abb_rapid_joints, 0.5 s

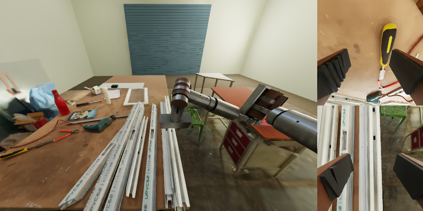R joints -3 84 25 -84 51 110 77, 611 -81 190, 51 -3 -86, -2 -100 2, 59. L joints -2 6 5 -45 -105 88 -96, 540 894 77, 11 -17 -98, 84 54 0, 56. Torso joints 348. Base. Camera 145 0 607, 87 0 -50, -1 -100 0
T_ROB_R: MoveAbsJ [-3.3,84.1,24.7,-84.2,51.3,109.6,77.5], vmax, fine, tool0;
T_ROB_R: g_MoveTo 58.7;
T_ROB_L: MoveAbsJ [-2.4,6.2,5.0,-45.3,-105.1,87.8,-95.6], vmax, fine, tool0;
T_ROB_L: g_MoveTo 55.8;
Set_torso [348.2];
Set_base [0.0,0.0,0.0];

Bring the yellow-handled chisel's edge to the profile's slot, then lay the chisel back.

T_ROB_R: g_MoveTo 56.9;
T_ROB_L: MoveAbsJ [-1.7,10.5,6.4,-39.2,-107.2,87.3,-95.3], vmax, fine, tool0;
T_ROB_L: g_MoveTo 56.4;
